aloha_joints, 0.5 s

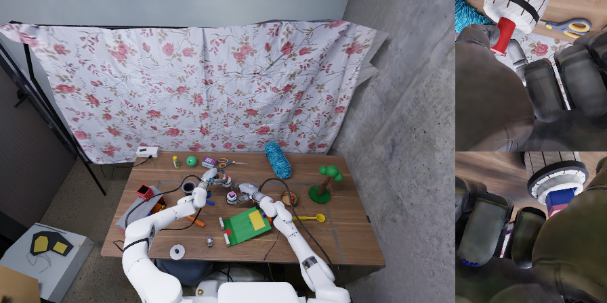R joints -33 -20 -31 -77 -36 7 21, 626 20 62, 1 52 -85, -100 -2 -3, 80, tips -68 -123 231, -67 -217 231, -26 -143 131, -7 -150 124, 12 -154 121. L joints -11 45 98 -85 -36 7 28, 706 66 143, 23 -68 -70, 93 35 -4, 12, tips -50 154 223, -51 175 225, -20 146 129, -1 149 124, 18 153 119. Camera -65 66 1251, 66 -1 -75, 0 -100 0
[-0.184, 0.792, 1.705, -1.477, -0.621, 0.121, 0.495, 0.13, -0.050, 0.154, 0.223, -0.051, 0.175, 0.225, -0.020, 0.146, 0.129, -0.001, 0.149, 0.124, 0.018, 0.153, 0.119, -0.582, -0.341, -0.547, -1.343, -0.622, 0.117, 0.362, 0.83, -0.068, -0.123, 0.231, -0.067, -0.217, 0.231, -0.026, -0.143, 0.131, -0.007, -0.150, 0.124, 0.012, -0.154, 0.121]

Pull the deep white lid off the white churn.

[-0.097, 0.578, 1.659, -1.129, -0.672, 0.083, 0.515, 0.00, -0.050, 0.154, 0.224, -0.051, 0.175, 0.225, -0.020, 0.146, 0.129, -0.001, 0.149, 0.124, 0.018, 0.153, 0.119, -0.597, -0.368, -0.519, -1.407, -0.607, 0.092, 0.403, 0.86, -0.068, -0.124, 0.231, -0.067, -0.217, 0.231, -0.026, -0.142, 0.131, -0.007, -0.150, 0.124, 0.012, -0.154, 0.121]
